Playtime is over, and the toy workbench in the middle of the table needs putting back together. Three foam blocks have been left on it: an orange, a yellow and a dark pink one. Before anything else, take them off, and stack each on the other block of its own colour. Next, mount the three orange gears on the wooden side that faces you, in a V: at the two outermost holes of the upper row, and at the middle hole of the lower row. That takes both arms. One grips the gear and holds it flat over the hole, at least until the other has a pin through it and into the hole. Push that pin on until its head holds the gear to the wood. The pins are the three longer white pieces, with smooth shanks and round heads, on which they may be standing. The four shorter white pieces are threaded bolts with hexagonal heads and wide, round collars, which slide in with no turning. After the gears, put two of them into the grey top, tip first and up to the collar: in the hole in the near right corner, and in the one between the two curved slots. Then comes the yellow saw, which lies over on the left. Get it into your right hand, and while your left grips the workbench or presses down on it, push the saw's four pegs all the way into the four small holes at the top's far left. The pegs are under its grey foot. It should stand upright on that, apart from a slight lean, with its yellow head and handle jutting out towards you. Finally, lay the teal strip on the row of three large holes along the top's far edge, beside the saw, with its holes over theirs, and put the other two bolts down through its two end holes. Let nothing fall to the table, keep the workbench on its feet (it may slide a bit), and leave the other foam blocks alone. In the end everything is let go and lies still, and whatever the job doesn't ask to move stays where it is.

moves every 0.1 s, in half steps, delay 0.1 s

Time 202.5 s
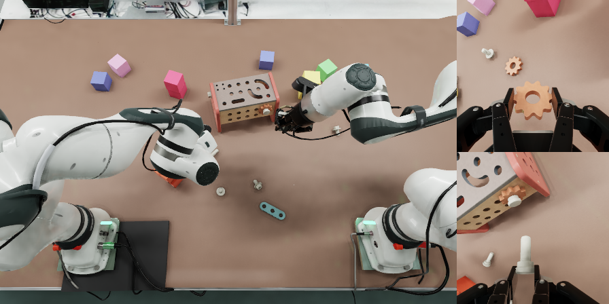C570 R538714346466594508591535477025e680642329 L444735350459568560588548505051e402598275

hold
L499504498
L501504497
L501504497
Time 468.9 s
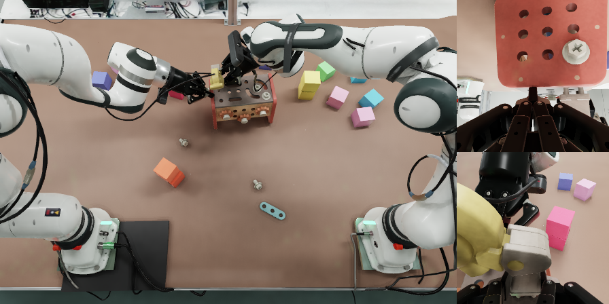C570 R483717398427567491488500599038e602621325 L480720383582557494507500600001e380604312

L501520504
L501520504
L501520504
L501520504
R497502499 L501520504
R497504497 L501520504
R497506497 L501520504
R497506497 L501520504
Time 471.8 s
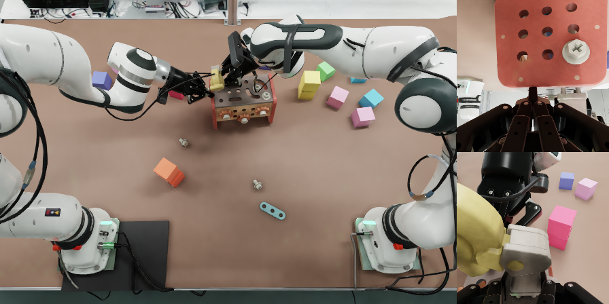C570 R483717397427567491488500599038e602621325 L480720383582557494507500600001e380604312

R492512507 L501520504
R493512504 L501520504
R492512502 L501520504
R494512500 L501520504
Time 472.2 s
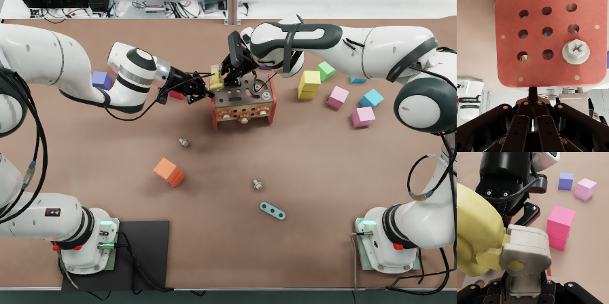C570 R483717398427567491488500599038e602621325 L480720383582557494507500600001e380604312

R495512497 L501520504
R494512496 L501520504
R496512495 L501520504
R494512496 L501520504
R495512497 L501520504
R495512497 L501520504
R494512500 L501520504
R494512500 L501520504
R494512502 L501520504
R494514502 L501520504
R494514502 L501520504
R495514504 L501520502
R495514504 L501520502
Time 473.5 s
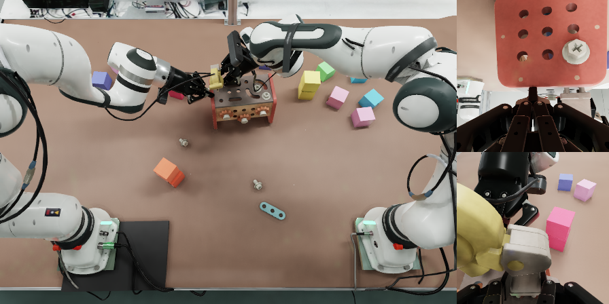C570 R483717398426567491488500599038e602622325 L480720383582557494507500600001e380604312

R497514503 L501520502
R497514503 L501520502
R498514501 L501520502
R498514501 L501520502
R498514501 L501520502
R498514501 L501520502
R498514501 L501520502
R498514501 L501520502
R498510501 L501520502
R498506501 L501520502
R500502500 L501520502
R500500500 L501520502
R500496500 L501520502
R500492500 L501520502
R500492500 L501520502
R500492500 L501520502
R500492500 L501520502
R500492500 L501520502
R500492500 L501520502
R500494500 L501520502
R499494498 L501520502
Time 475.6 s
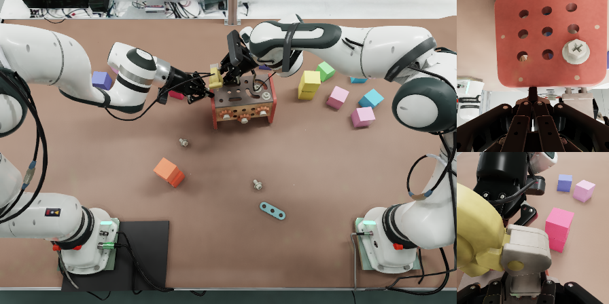C570 R482717398426567491488500599038e602622326 L480720383582557494507500600001e380604312

R501496497 L501520502
R501498496 L501520502
R501498496 L501520502
R501498496 L501520502
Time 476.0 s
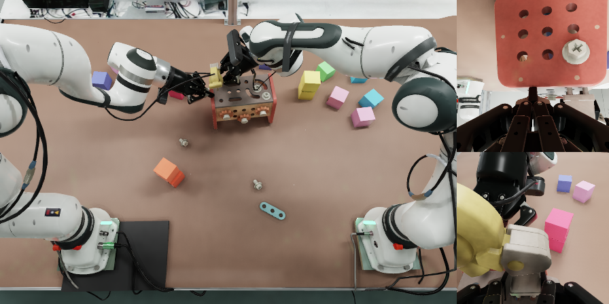C570 R482717399426567491487499599038e602622326 L480720383582557494507500600001e380604312

R501498497 L501520502
R501498497 L501520502
L501520502
R504498499 L501520502
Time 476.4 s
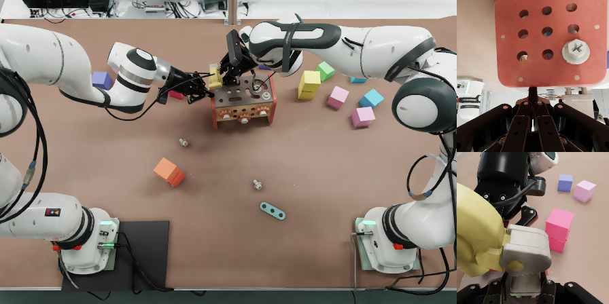C570 R482717398426567491488500599038e601622325 L480720383582557494507500600001e380604312

R504498499 L501520502
R504498499 L501520502
R504500499 L501520502
R504502499 L501520502
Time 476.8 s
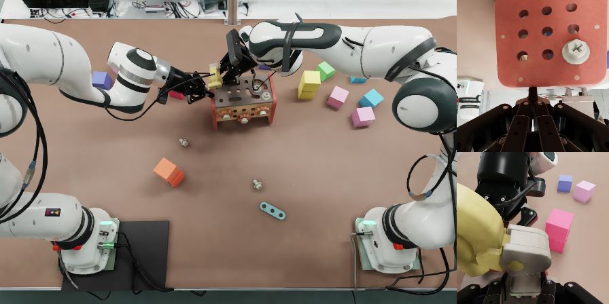C570 R482716398426567491488500599038e601622325 L480720383582557494507500600001e380604312

R504502499 L501520502
R503502497 L501520502
R501502497 L501520502
L501520502
L501520502
L501520502
L501520502
L501520502
R501500497 L501520502
R501502496 L501520502
R500504494499500498490 L501520502
R500504494 L501520502
R501504496 L501520502
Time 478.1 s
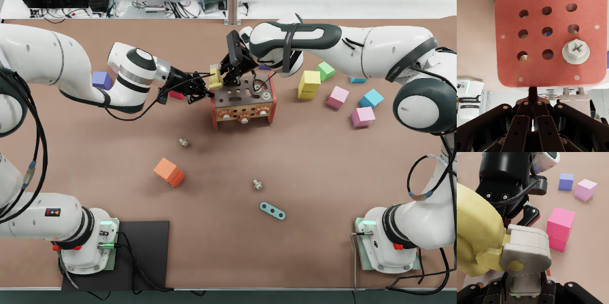C570 R482717397427568490487501599038e602622325 L480720383582557494507500600001e380604312

R499504498 L501520502
R500506500 L501520502
R498506501 L501520502
R499508503 L501520502
R499508503 L501520502
R497508503 L501520502
R497510505 L501520502
R497510505 L501520502
R498510507 L501520502
R496510508 L501520502
R497510509 L501520502
R497510509 L501520502
R495510510 L501520502
R495510512 L501520502
R495512512 L501520502
R494512515 L501520502
R494512515 L501520502
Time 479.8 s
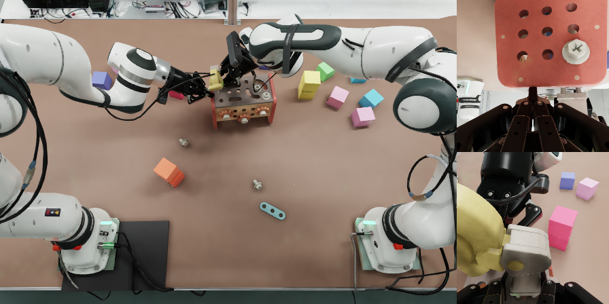C570 R483717397427568490487501599038e601621325 L480720383582557494507500600001e380604312

R494512513 L501520502
R493512511 L501520502
R492512509 L501520502
R494512508 L501520502
R494512506 L501520502
R495512504 L501520502
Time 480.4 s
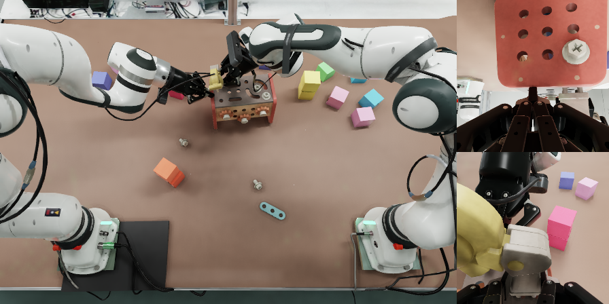C570 R482717397427568490487501599038e601622325 L480720383582557494507500600001e380604312

R494512502 L501520502
R494512500 L501520502
R494512500 L501520502
R495512497 L501520502
R495512497 L501520502
R494512496 L501520502
R495512497 L501520502
R493512498 L501520502
R494514500 L501520502
R494514500 L501520502
R492514502 L501520502
R492514502 L501520502
R492514502 L501520502
R493514504 L501520502
R493514504 L501520502
R493514504 L501520502
R493514504 L501520502
R495514504 L501520502
R495514504 L501520502
R495514504 L501520502
R495514504 L501520502
R495514504 L501520502
R495514504 L501520502
R495514504 L501520502
R495510504 L501520502
R497506503 L501520502
R496504501 L501520502
R498500501 L501520502
R500496500 L501520502
R500494500 L501520502
R500494500 L501520502
R500494500 L501520502
R500494500 L501520502
R500494500 L501520502
R500494500 L501520502
R500494500 L501520502
R500494500 L501520502
R500494500 L501520502
R503494497 L501520502
R505496496 L501520502
R507496496 L501520502
R509498495 L501520502
R509500495 L501520502
R509502495 L501520502
R509504495 L501520502
R509504495 L501520502
R509506495 L501520502
R509508495 L501520502
R509508495 L501520502
R508510498 L501520502
R508510498 L501520502
R508510499 L501520502
R508510499 L501520502
R507510502 L501520502
R507510502 L501520502
R508510504 L501520502
R506510504 L501520502
R506512504 L501520502
R506512506 L501520502
R504512507 L501520502
R506512506 L501520502
R506512504 L501520502
R506512504 L501520502
R505512503 L501520502
R505512503 L501520502
R504512501 L501520502
R506512500 L501520502
R506512498 L501520502
R506512498 L501520502
R505514496 L501520502
R505514496 L501520502
R504514494 L501520502
R505514496 L501520502
R505514496 L501520502
R504514499 L501520502
R504514499 L501520502
R504514499 L501520502
R504514501 L501520502
R503514501 L501520502
R503514503 L501520502
R503514503 L501520502
R502514506 L501520502
R502514506 L501520502
R502514506 L501520502
R502514506 L501520502
R502514506 L501520502
R502514506 L501520502
R502514506 L501520502
R502514506 L501520502
R502514506 L501520502
R501510504 L501520502
R501508502 L501520502
R501504502 L501520502
R500500500 L501520502
R500498500 L501520502
R499494498 L501520502
R499494498 L501520502
R499494498 L501520502
R499494498 L501520502
R499494498 L501520502
R499494498 L501520502
R499494498 L501520502
R499494498 L501520502
R499494498 L501520502
R499490498 L501520502
R499484498502502499490 L501520502
R499480498 L501520502
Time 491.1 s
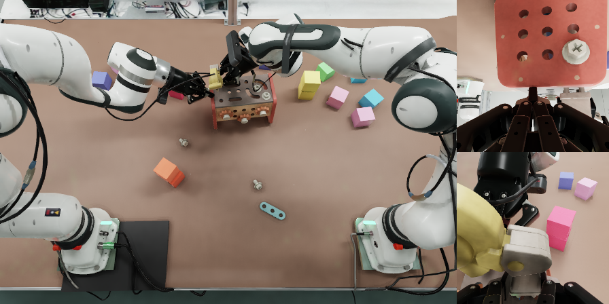C570 R482718398427568490488501599038e601622325 L480720383582557494507500600001e380604312

R499476498 L501520502
R499476498 L501520502
R499476498 L501520502
R501476496 L501520502
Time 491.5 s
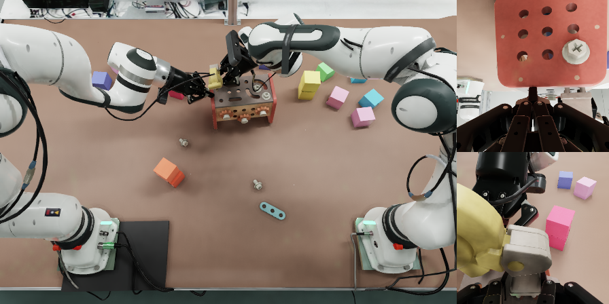C570 R482717398428568491488501599038e601622325 L480720383582557494507500600001e380604312

R501476496 L501520502
R501478496 L501520502
R501482496 L501520502
R503488497 L501520502
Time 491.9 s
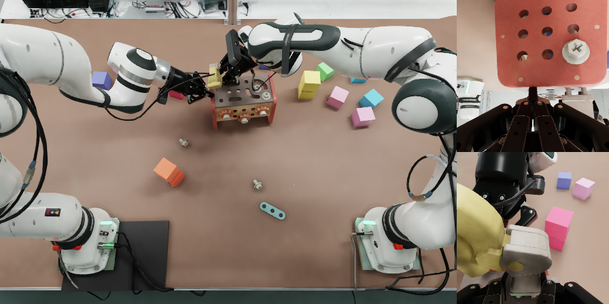C570 R482716398427568492489500599038e601622325 L480720383582557494507500600001e380604312

R505496496 L501520502
R506504498 L501520502
R506508498 L501520502
R506508498 L501520502
R506508498 L501520502
R506508498 L501520502
R506508498 L501520502
R506506498 L501520502
R506506500 L501520502
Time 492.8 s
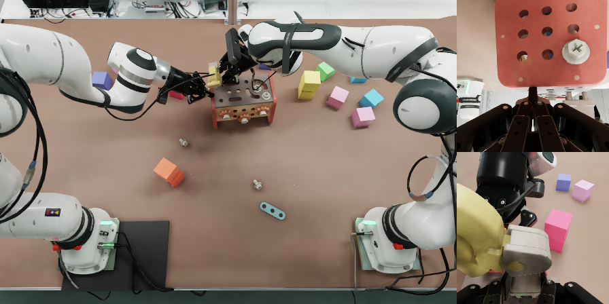C570 R482715398427568492489500599038e601621324 L480720383582557494507500600001e380604312

R504504501 L501520502
R504502501 L501520502
L501520502
L501520502
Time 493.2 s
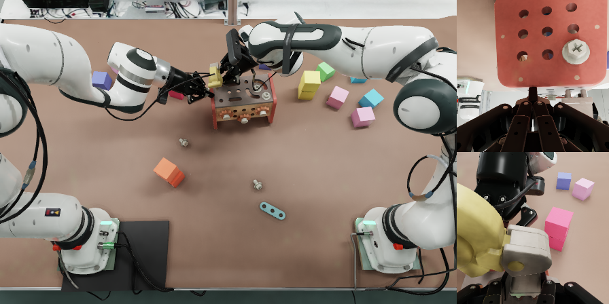C570 R482716398428568492489500599038e601621324 L480720383582557494507500600001e380604312

L501520502
L501520502
L501520502
R497500499 L501520502
R497502499 L501520502
R498506501 L501520502
R498508501 L501520502
R498508501 L501520502
R498508501 L501520502
R499508503 L501520502
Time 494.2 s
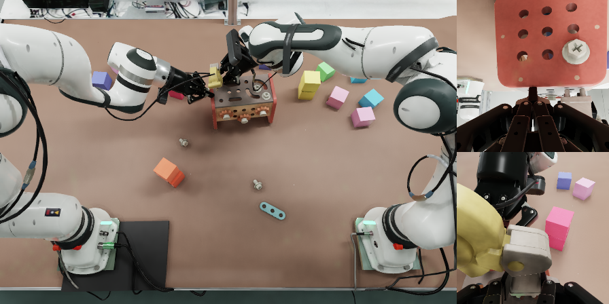C570 R482716398428568492489501599038e602621325 L480720383582557494507500600001e380604312

R499508503 L501520502
R499508503 L501520502
R499508503 L501520502
R497506503 L501520502
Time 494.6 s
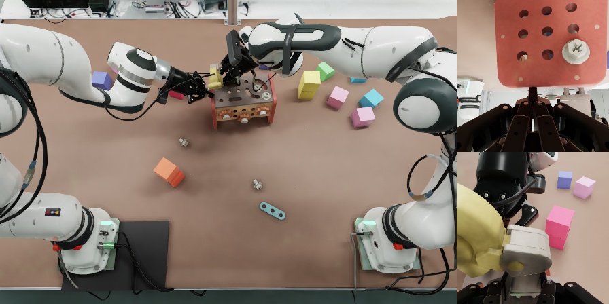C570 R483717398428568491489501599038e601621325 L480720383582557494507500600001e380604312

R497506503 L501520502
R497504505 L501520502
R497504505 L501520502
R497504505 L501520502
R496504506 L501520502
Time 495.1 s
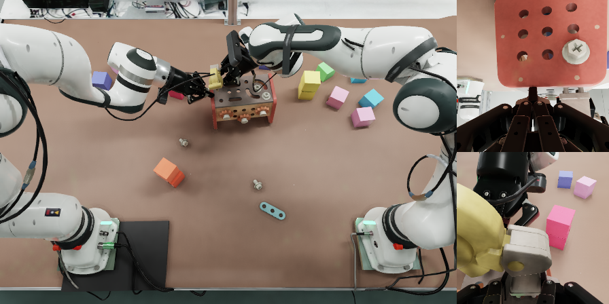C570 R483717398428568491488501599038e602622325 L480720383582557494507500600001e380604312

R496504508 L501520502
R496504508 L501520502
R496504508 L501520502
R496504508 L501520502
R496504508 L501520502
R497504505 L501520502
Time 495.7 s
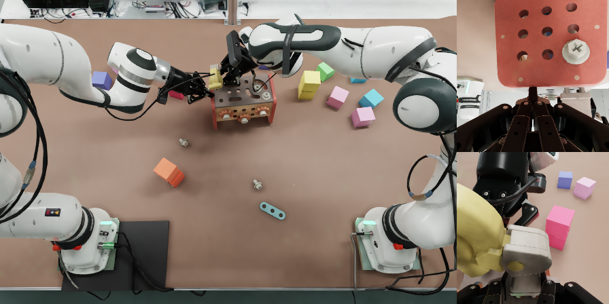C570 R482717398427568491488500599038e601622325 L480720383582557494507500600001e380604312

R499504503 L501520502
R498504501 L501520502
R497500499 L501520502
R497494497 L501520502
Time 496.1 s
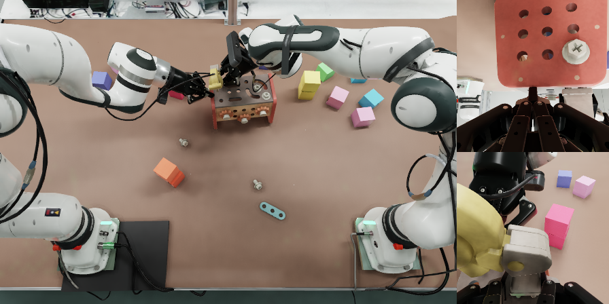C570 R482719399427568492489500599038e601623326 L480720383582557494507500600001e380604312

R499490496 L501520502
R499492496 L501520502
R499492496 L501520502
R499492496 L501520502
R499492496 L501520502
R499492496 L501520502
R499492496 L501520502
R499492496 L501520502
R499492498 L501520502
R499492498 L501520502
R499494498 L501520502
R497494499 L501520502
L501520502
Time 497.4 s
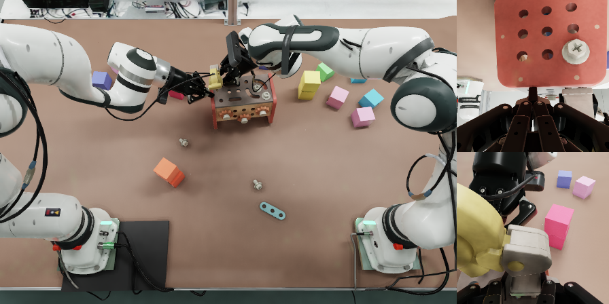C570 R482719399427568492488500599038e601623326 L480720383582557494507500600001e380604312

L501520502
L501520502
L500520500
L500520500
L500520500
L500520500
L500520500
L500520500
L500520500
L500520500
L500520500
L500520500
L500520500
L500520500
L500520500
L500520500
L500520500
L500520500
L500520500
R501502497499500503490 L500520500
R501502497498500507490 L500520500
R502504499499500509490 L500520500
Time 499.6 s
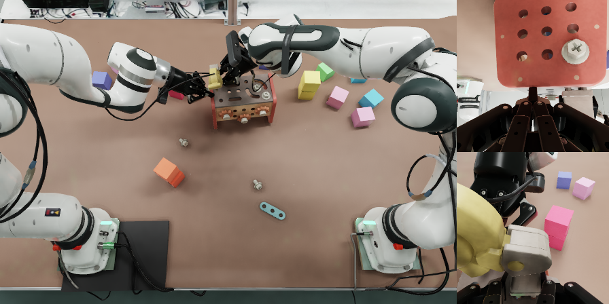C570 R482718399427568492489500599038e601623326 L480720384582557495507500600001e380604312

R502504499499500511490 L500520500
R502504499500500513490 L500520500
R502504499499498515490 L500520500
R502504499499498515490 L500520500
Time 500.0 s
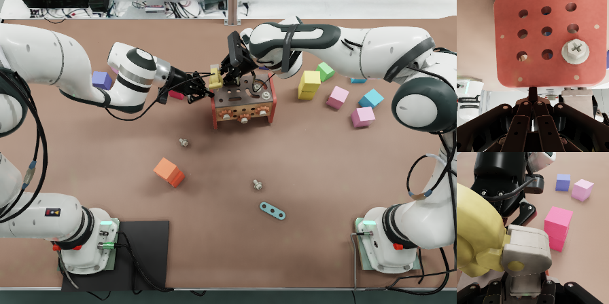C570 R482718399425565492490500599038e602623326 L480720384582557495507500600001e380604312

R503504501499498515490 L500520500
R501504502498498513490 L500520500
R501506502499498511490 L500520500
R501508502499498511490 L500520500
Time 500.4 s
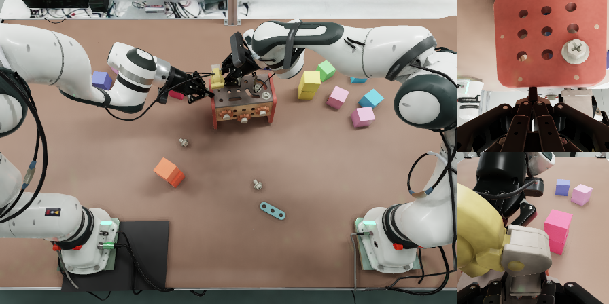C570 R482719399422562491489500599038e603623327 L480720384582557495507500600001e380604312

R501508502499498511490 L500520500
R503508501499498509490 L500520500
R503510501501498508490 L500520500
R503510501501498508490 L500520500
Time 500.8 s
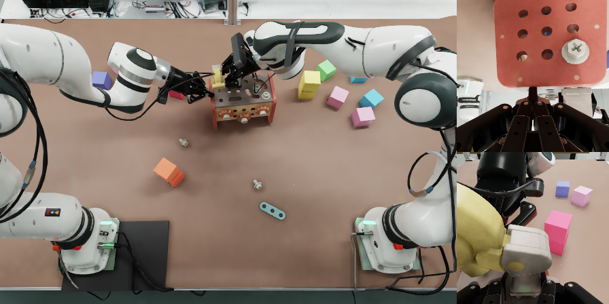C570 R482719399421561491489500599038e604624328 L480720384582557495507500600001e380604312

R503510501501498508490 L500520500
R503510501499500509490 L500520500
R503510501499500509490 L500520500
R503510501499500509490 L500520500
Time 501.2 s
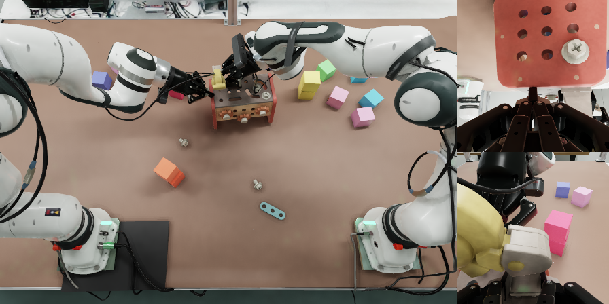C570 R482720399420560491489500599038e604624329 L480720384582557495507500600001e380604312

R503510501501498508490 L500520500
R503510501500498506490 L500520500
R503512501 L500520500
R503512501 L500520500
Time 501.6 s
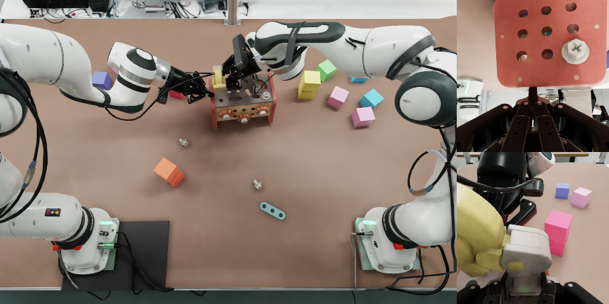C570 R483720399420559491489500599038e605625329 L480720384582557495507500600001e380604312

R503514501 L500520500
R503516501 L500520500
R504518501 L500520500
R504518501 L500520500
R504518501 L500520500
R504518501 L500520500
R504518501 L500520500
R504518501 L500520500
R504518501 L500520500
R504518501 L500520500
R504516501 L500520500
R504518501 L500520500
R504518501 L500520500
R503516501 L500520500
R503516501 L500520500
R503516501 L500520500
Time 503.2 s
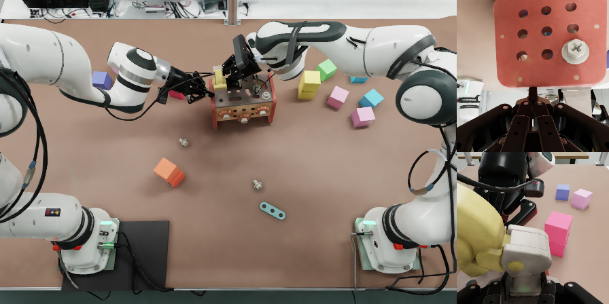C570 R483720399419558491489500599038e605625330 L480720384582557495507500600001e380604312

R503516501 L500520500
R503512501 L500520500
R500508500 L500520500
R500504500 L500520500
R499500498500500500490 L500520500
R499500498500500500520 L500520500
R499500498500500500520 L500520500
R499500498500500500520 L500520500
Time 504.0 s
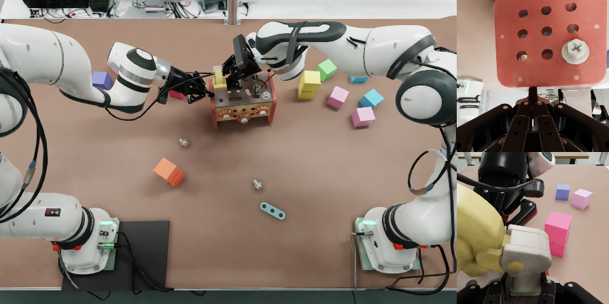C570 R482720398419558491489500599042e605625330 L480720384582557495507500600001e380604312

R501500502500500500513 L500520500
R505500509 L500520500
R506500513 L500520500
R506500511 L500520500
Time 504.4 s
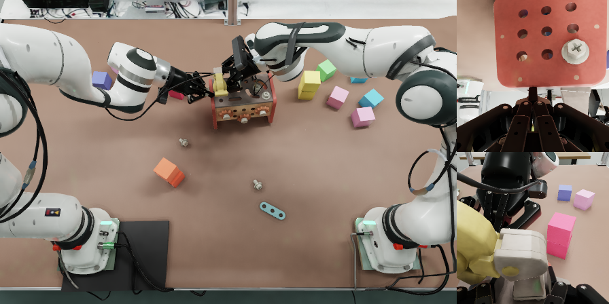C570 R482720397419558490489500599058e605625330 L480720384582557495507500600001e380604312

R505500509 L500520500
R504500507 L500520500
R501500504 L500520500
L500520500
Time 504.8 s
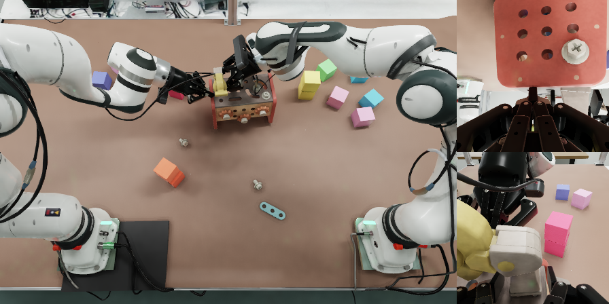C570 R483720399419558491489500599058e606625330 L480720384582557495507500600001e380604312

L500520500
R496498499 L500520500
L500512500
L500504500
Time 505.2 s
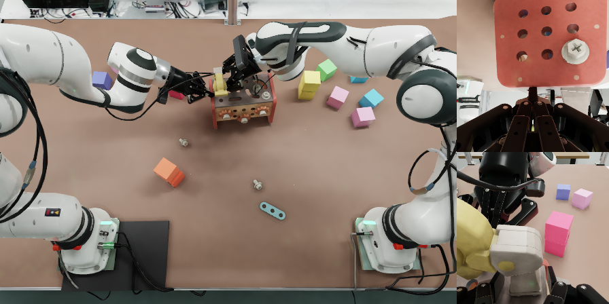C570 R482720398419558491489500599058e606625330 L480720384582557495507500600001e380604312

R509492503 L490488501
R520486504 L479472500
R530478503 L468456500
R538472500 L461442498
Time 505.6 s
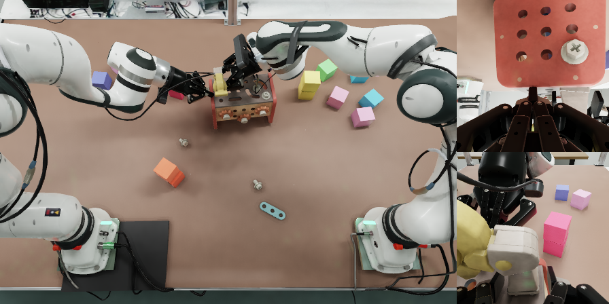C570 R483720400419558491489500599058e607625330 L479719385582557495506500600001e380603311

R556458497 L457428491
R573446493 L454422481
R576446488 L461438477497502505500
R570454482 L470454474496502506500
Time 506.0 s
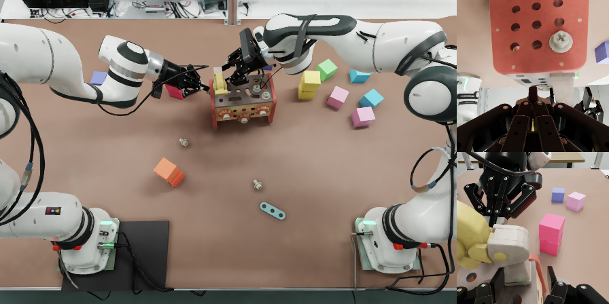C570 R488716403418556491490500599058e610623330 L475713387583556496506498600001e379601308

R555466476 L481472473496502506500
R541476472 L487480473495504504500
R533482472 L490484476495504504500
R532484475 L491482478495504504500
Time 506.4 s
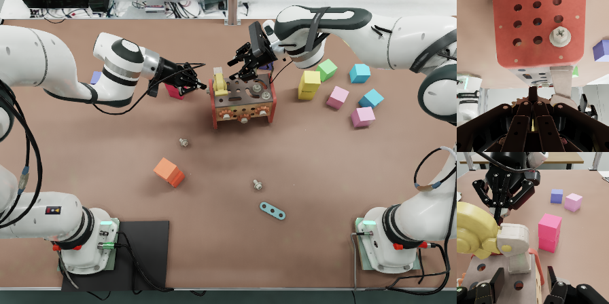C570 R495711403418557491489500599058e614618327 L474711386582557496506498600001e378599304

R533482479 L490482482
R534480481 L492484488
R530482482 L493490492
R525486479 L497498497
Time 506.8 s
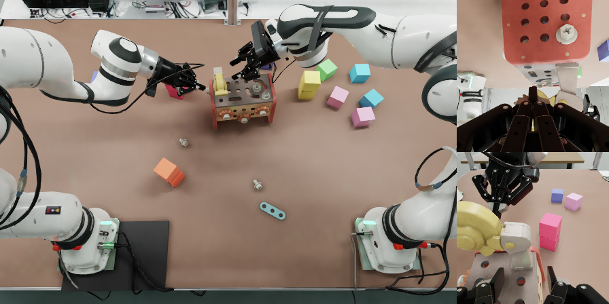C570 R497709403418557491489500599058e615617326 L472708384581558494507500600001e378598302

R520488479
R516490478 L503504501
R516490478 L503504503
R517490480 L504504505
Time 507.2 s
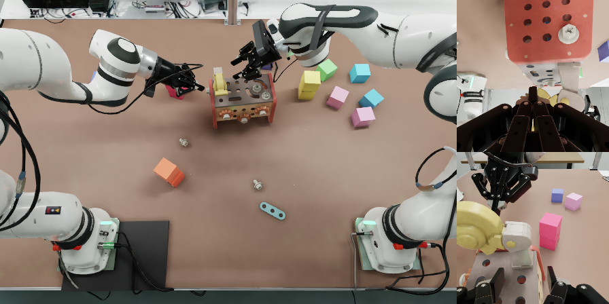C570 R498709403418557491489500599058e615616326 L472708383581559494507500600001e378598301

R515490482 L504504505
R511490490 L504504505
R507492496 L504504505
L504504505
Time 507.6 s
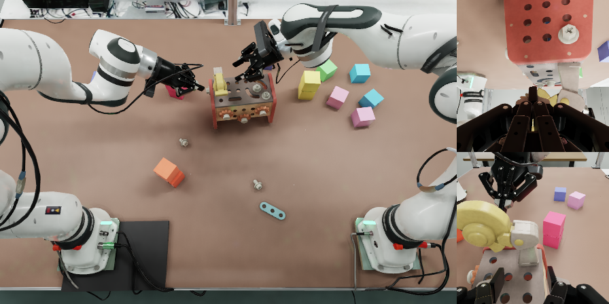C570 R500708400420559490488500599058e616614324 L472708383581559494507500600001e378598301

L504504505
R497504505 L504502505
R497504505 L504502505
R495504504 L504500505
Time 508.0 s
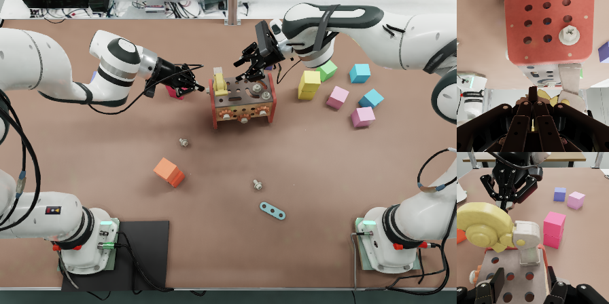C570 R500708400419558491489501599058e616613323 L472708383581559494507500600001e378598301

R495504504 L504498505
R492504502
R492504502
R492504502
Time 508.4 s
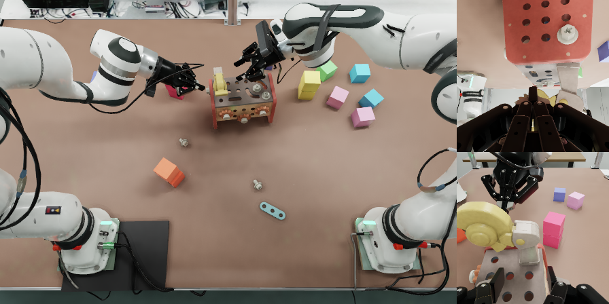C570 R500708400419558491489500599058e616613323 L472708384581558494507500600001e378598302

R492504502
R495504504
R496502506
R496502506
R496498508
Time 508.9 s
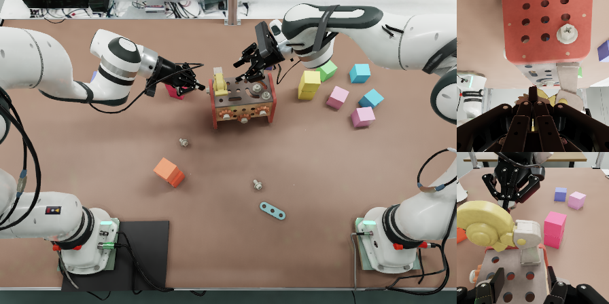C570 R500708400419558490488501599058e616613323 L472708384581558494507500600001e378598302

R496498506
R497498505
hold
hold
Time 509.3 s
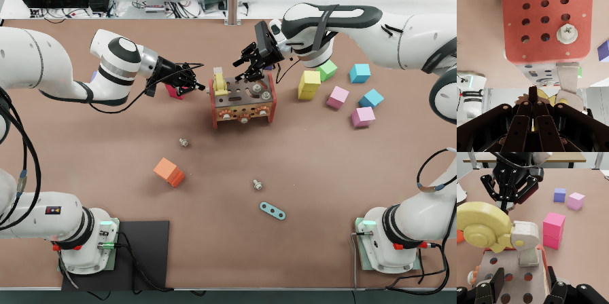C570 R499708400419558490489500599058e616614324 L473708384581558494507500600001e378598302

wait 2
R518482486498502494500 L470484493501500504500
R534462470497504490500 L441466486500498506500
R544470442494506481500 L417456477501498515500
R552482414489508474500 L400446463499496521500
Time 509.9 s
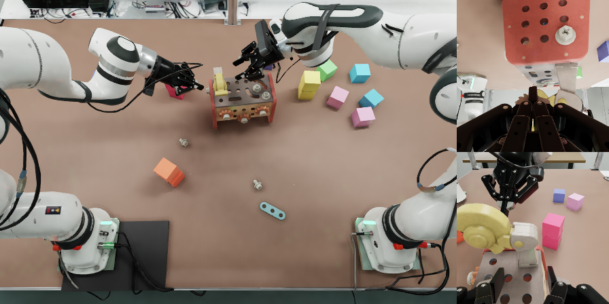C570 R500706400419558491489500599058e616612321 L469707384580560494508499600001e378597299

R555496398488508468500 L402448456497494524500
R557514389488508464500 L403450447497494528500
R557526389490510461500 L401454442498494532500
R557534389491512461500 L399458440498492534500
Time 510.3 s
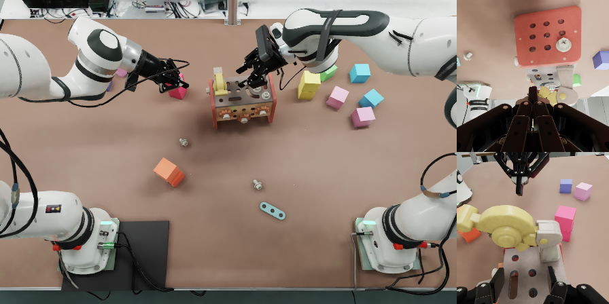C570 R503706387426566489492508599058e615606313 L456701380571570494509500600001e377593287

R549528419494510468500 L424468453497492524500
R550528421495510470500 L424470453498492526500
R552528420494510468500 L419472451499492528500
R555532411493512466500 L407470448498492532500
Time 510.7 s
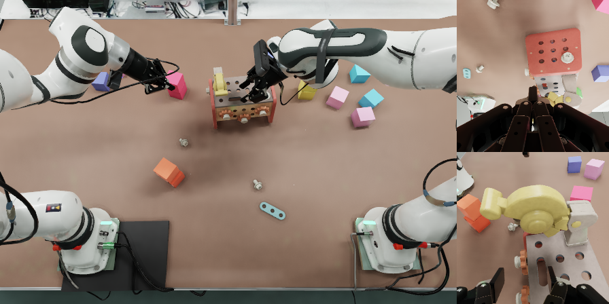C570 R506710376433574489497512599058e615602306 L446697375561579495508500600001e378591274

R548524428497510472500 L425474457497492524500
R547522424496510470500 L423470456498490526500
R549522419496510468500 L418470453499490530500
R553526411495512466500 L408468450500490534500
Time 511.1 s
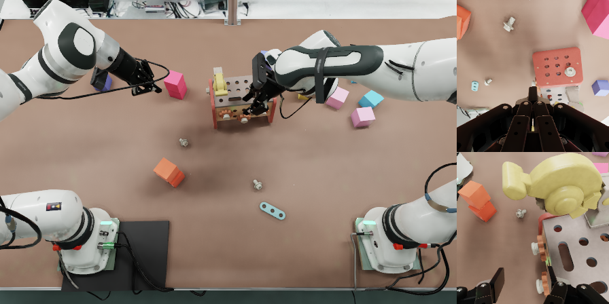C570 R508715365442580488502517599058e614599300 L435693370550587495507502600001e379591264

R547520430500510473500 L428472458500492525500
R550520427500512473500 L424470455502490525500
R551522423501512470500 L419472453501490529500
R553528411500514466500 L407470448500490534500
